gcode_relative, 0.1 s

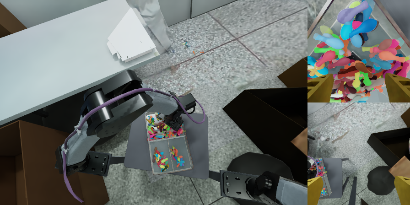R 278 -355 316, 49 -2 -87, 0 -100 2, 93. L 229 -11 -123, 0 0 -100, -48 -88 0, 66. Camera 51 0 561, 37 11 -92, 13 -99 -7

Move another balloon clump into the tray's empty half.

T2 G91 G1 X0.2 Y-0.1 Z-0.4 A0.0 B0.0 C0.0 S66.9
